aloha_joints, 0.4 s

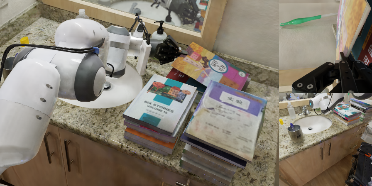R joints -20 63 -5 -59 -88 109 32, 532 674 124, 98 -13 -12, -12 5 -99, 7. Camera 210 -266 813, 13 72 -68, 99 -10 8
[-0.351, 1.108, -0.085, -1.036, -1.542, 1.910, 0.566, 0.08]

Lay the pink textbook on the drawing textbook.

[-0.360, 1.180, -0.092, -0.957, -1.551, 1.926, 0.595, 0.00]
